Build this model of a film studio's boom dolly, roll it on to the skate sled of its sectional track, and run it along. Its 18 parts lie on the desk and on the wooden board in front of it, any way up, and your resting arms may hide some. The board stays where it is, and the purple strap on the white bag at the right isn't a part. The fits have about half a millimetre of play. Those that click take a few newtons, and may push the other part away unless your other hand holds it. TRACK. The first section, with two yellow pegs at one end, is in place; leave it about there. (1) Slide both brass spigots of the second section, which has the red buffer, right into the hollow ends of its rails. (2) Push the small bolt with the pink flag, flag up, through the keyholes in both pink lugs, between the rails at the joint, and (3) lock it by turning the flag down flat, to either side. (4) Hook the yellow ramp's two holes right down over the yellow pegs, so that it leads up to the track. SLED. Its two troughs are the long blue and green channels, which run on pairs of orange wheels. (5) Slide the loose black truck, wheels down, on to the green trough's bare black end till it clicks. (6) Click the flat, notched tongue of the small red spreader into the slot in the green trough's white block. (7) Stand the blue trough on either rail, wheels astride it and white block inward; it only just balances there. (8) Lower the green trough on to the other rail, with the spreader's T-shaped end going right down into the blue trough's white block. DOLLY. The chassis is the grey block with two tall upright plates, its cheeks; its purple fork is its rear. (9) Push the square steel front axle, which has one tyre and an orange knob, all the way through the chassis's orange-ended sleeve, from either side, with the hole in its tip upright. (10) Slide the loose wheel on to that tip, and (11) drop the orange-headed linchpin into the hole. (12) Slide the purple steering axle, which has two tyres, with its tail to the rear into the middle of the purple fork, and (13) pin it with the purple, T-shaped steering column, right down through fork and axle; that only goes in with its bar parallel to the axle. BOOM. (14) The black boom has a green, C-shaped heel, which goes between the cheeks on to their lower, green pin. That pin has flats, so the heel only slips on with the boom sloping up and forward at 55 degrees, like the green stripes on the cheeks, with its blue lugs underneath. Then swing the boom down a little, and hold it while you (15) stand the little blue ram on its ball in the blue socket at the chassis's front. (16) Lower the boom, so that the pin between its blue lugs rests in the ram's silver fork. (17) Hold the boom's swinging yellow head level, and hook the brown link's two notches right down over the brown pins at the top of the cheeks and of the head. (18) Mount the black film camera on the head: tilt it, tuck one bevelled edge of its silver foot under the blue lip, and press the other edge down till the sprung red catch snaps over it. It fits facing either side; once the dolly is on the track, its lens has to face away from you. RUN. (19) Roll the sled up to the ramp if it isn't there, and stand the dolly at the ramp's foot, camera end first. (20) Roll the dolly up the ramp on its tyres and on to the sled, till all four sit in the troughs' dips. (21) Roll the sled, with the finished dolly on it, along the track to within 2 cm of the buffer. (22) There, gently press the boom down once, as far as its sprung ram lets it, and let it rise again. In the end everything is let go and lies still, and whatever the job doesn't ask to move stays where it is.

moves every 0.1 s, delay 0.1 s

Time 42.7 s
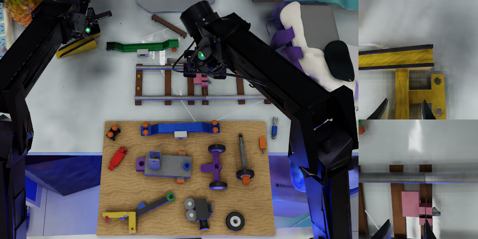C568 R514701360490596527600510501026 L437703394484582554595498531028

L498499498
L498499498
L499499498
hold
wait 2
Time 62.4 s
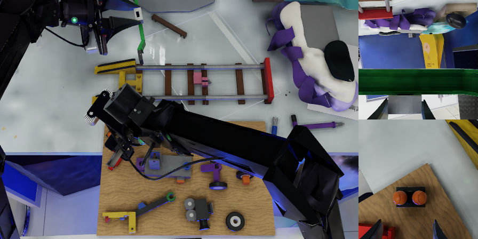C568 R467703321455586524549501587040 L482659368590537522481488597028

L501486497500502496490
L501487497501502497490
L501488497501501498490
L502491497
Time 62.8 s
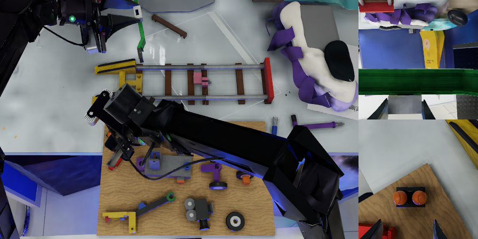C568 R467703321455586524549501587040 L481657368591535522480490598028

L502491498
L502492498
L501493498
L501496499
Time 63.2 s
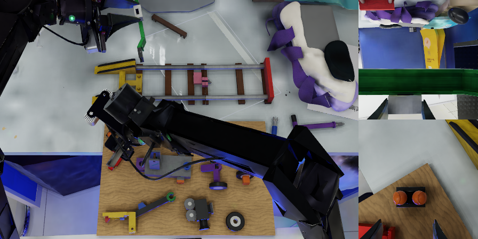C568 R467703321455586524549501587040 L482656367591534521481490598028

L501498500
hold
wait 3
R498504501
R496507503
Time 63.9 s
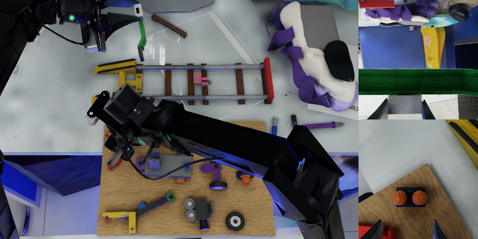C568 R467703321455586524549501587040 L482655367592534521481490598028

R497507503
R497509502500500499500
R496508503
R495509504
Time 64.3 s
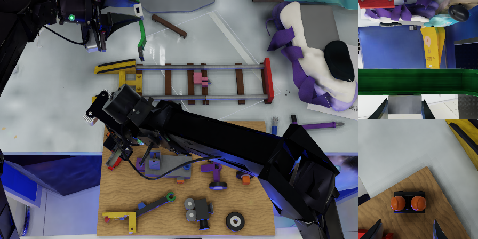C568 R466705322455586524549501587040 L482655367592534521481490598028

R495509503
R496507502
R497506501
R496506501
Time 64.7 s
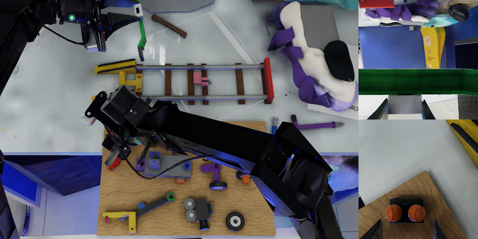C568 R465707322455586525549501587040 L482655367592534521481490598028

R497505501501500500460
R498504501501500500460
R499503500500500500472
R500504500499500499472
